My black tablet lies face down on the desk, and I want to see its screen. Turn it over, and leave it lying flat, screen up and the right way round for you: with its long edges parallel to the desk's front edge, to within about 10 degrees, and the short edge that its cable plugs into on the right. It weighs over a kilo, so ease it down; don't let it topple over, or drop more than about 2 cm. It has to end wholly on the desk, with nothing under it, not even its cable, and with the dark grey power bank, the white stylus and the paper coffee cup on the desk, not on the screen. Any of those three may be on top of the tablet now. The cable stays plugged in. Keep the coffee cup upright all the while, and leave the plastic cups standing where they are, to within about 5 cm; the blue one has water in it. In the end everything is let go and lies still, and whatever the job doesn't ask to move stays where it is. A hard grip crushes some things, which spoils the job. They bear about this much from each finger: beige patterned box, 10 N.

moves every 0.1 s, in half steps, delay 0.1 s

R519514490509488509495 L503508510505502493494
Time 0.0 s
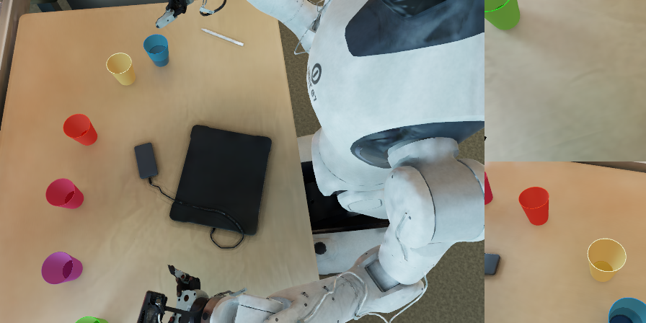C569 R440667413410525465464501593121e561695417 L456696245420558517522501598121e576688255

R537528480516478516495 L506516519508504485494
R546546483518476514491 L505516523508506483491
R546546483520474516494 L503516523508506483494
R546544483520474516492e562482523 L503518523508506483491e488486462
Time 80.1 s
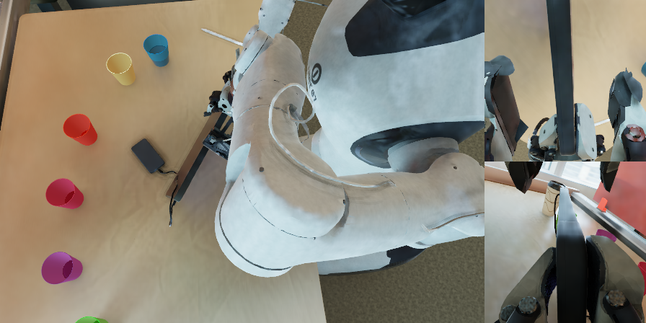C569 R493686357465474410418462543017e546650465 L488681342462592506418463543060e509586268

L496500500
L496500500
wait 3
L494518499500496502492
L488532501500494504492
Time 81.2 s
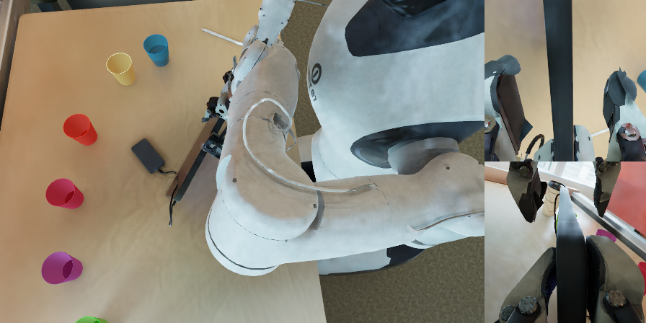C569 R493686357465474410418462543017e546650465 L486687342459591504417461540053e505594268

L496514502500500500491
L494516499500498500494e490528497
L494514501e491530495
L500516502
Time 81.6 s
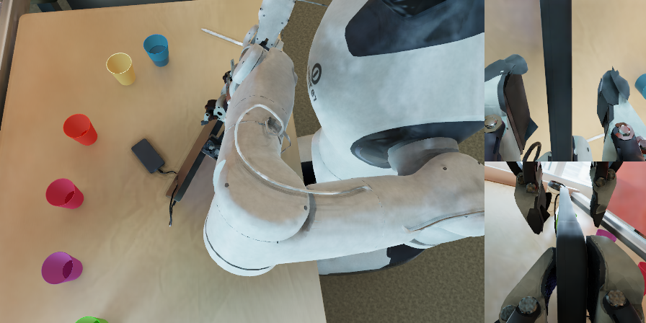C569 R493686357465474410418462543017e546650465 L484690342458591504417460539045e504597268

L496512502
L498508502500500498485
L500504502500502498485
L502502502500502500490
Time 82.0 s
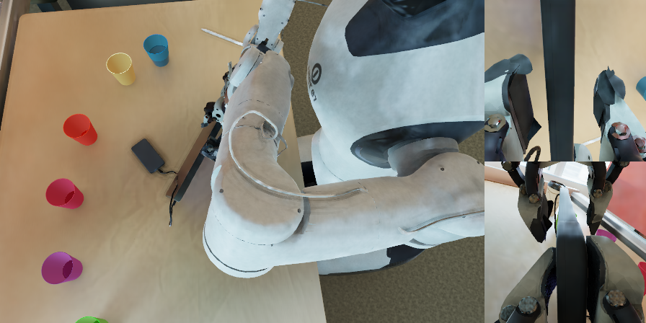C569 R493686357465474410418462543017e546650465 L483691342458591504417460539036e503600268

hold
hold
hold
hold
L502500500500500500485
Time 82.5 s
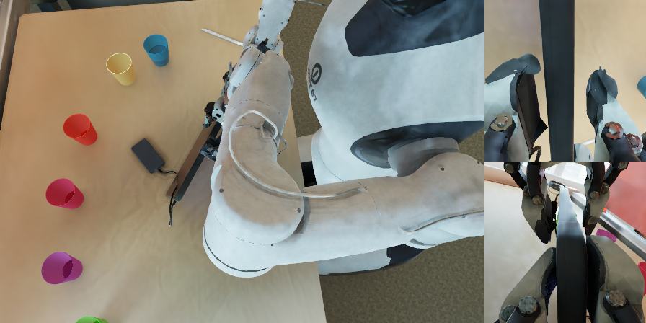C569 R493686357465474410418462543017e546650465 L483691342458591504417460539030e503600268

L502500500500500500485
L500500500500500500490
hold
hold
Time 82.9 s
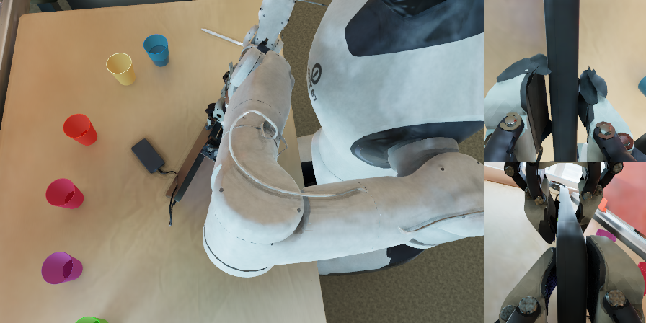C569 R493686357465474410418462543017e546650465 L484692342459591504417460539017e503600268

hold
L498500500500500500483
L498500500500500500483
L500500500500500500484
hold
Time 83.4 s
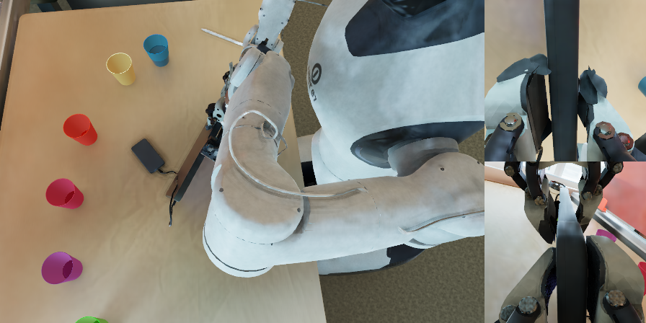C569 R493686357465474410418462543017e546650465 L484692342459591504417460539017e503600268

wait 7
R500500500500500500514
R500500500500500500510
R500502500502500498507
R498510502
R498508502
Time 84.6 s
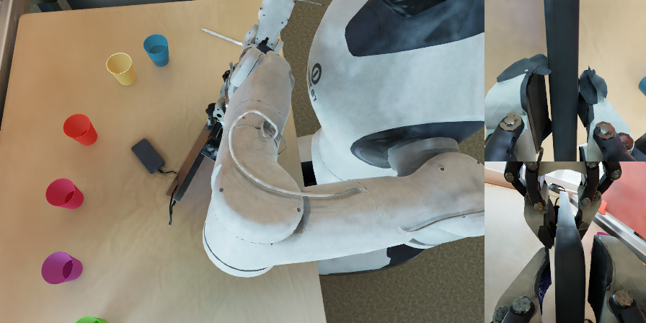C569 R494685357465473410418462543026e546650465 L484692342459591504417460539017e503600268

R500506500
R500504500500500498525
R500504500500500500525
R500502500500500500516
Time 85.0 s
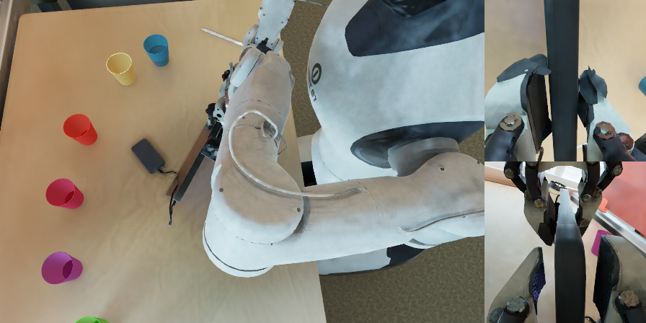C569 R493686357465474410418462543041e546650465 L484692342459591504417460539017e503600268

hold
hold
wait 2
R511506527
R522514555
